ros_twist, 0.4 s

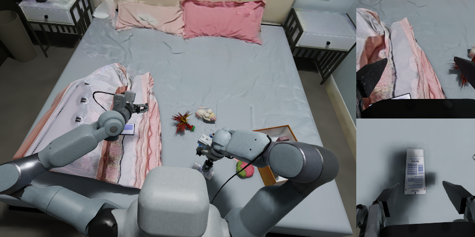R 345 -138 77, 6 10 -99, 91 -40 1, 74. L 551 226 286, 82 -8 -57, -11 -99 -1, 101. Camera -95 -9 1115, 56 3 -83, 8 -100 2

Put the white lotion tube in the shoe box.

right_twist: {linear: {x: -0.012, y: 0.023, z: -0.016}, angular: {x: 0.05, y: 0.00, z: -0.05}}
right_gripper: {position: 0.074}
left_twist: {linear: {x: 0.000, y: 0.000, z: 0.000}, angular: {x: 0.00, y: 0.00, z: 0.00}}
left_gripper: {position: 0.101}
